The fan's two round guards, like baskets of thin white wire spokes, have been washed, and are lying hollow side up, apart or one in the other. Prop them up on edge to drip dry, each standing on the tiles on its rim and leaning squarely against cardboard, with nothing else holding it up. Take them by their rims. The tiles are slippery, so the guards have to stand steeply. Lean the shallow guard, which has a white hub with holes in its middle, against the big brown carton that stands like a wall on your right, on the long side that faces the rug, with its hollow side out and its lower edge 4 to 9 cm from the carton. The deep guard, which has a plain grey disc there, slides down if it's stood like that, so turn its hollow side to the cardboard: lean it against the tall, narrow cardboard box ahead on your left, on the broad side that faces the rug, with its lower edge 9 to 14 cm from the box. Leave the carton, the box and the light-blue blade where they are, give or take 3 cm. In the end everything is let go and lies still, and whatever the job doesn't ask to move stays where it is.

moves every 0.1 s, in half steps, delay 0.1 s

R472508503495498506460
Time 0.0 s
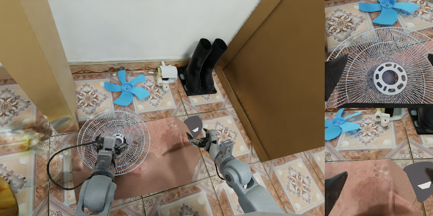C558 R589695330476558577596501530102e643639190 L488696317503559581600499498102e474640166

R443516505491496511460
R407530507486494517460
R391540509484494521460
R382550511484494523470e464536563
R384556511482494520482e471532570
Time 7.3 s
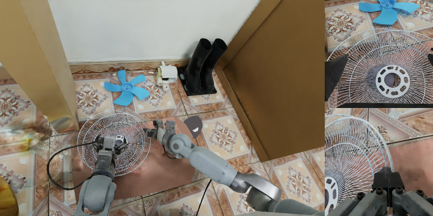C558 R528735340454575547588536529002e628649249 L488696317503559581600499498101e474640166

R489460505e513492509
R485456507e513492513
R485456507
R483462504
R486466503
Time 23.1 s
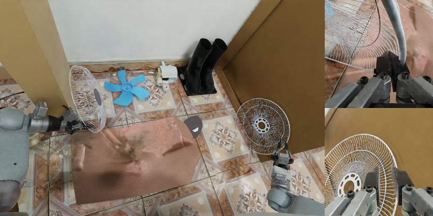C558 R704673319538492592568435466018e685598211 L465704326580554524548465419002e440630232

L486514495
L498504500
L502504500
L502504498
L502504498
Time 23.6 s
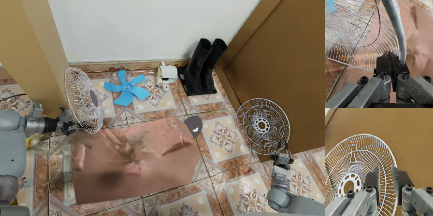C558 R704673319538492592568435466018e685598211 L462706326581554525549463421002e440629235

L502504498
L502504498
L502504498
L502504498
L502504498
L500502498
L500502498
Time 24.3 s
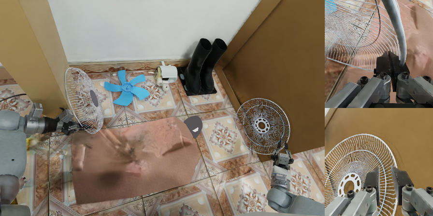C558 R704673319538492592568435466018e685598211 L462706326581553525549464420002e440629236

hold
L500502496500500500514
L500502496500500500508
L500502498500500500521
L498500500500500500516
L489498493500500500511e482482502
L479496488e478476502
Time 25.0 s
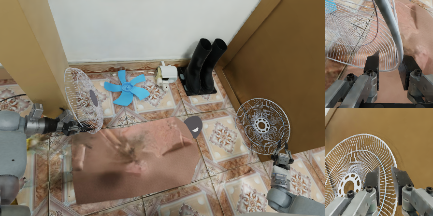C558 R704673319538492592568435466018e685598211 L463706326581553525548464420023e439628235

L458500474
L452494473
L454484461
L461480446
L486476438e454466433
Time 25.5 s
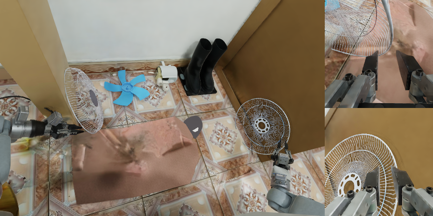C558 R704673319538492592568435466018e685598211 L453703320581553526549464421024e433623232

L508472442e455458427
L518482441498506502500
L525484450
L519484466
L513486473
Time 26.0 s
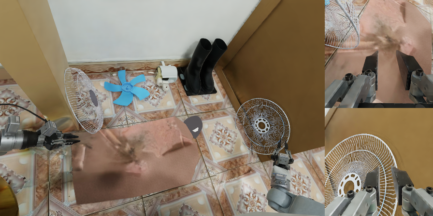C558 R704673319538492592568435466018e685598211 L454698308581553525549464420024e425615217

L508492485e485476488
L503498494e490482499
L501502494
hold
hold
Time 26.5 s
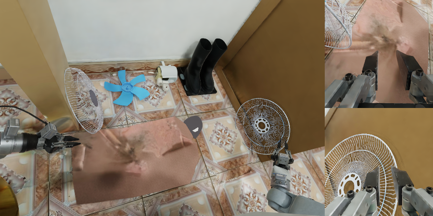C558 R704673319538492592568435466018e685598211 L455696305581553525548464420024e423612214

hold
hold
hold
hold
hold
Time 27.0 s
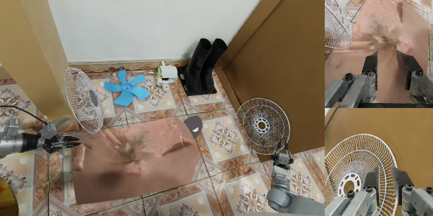C558 R704673319538492592568435466018e685598211 L455696305581553525548464420024e422611214

hold
hold
hold
hold
hold
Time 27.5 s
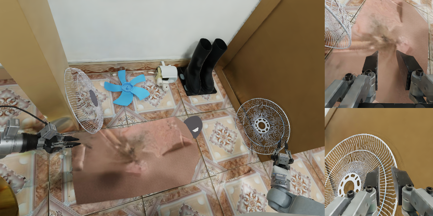C558 R704673319538492592568435466018e685598211 L455696305581553525548464420024e422611214

hold
hold
hold
hold
hold
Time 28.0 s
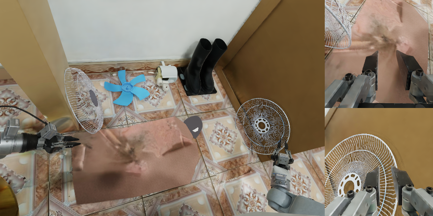C558 R704673319538492592568435466018e685598211 L455696305581553525548464420024e422611214

done
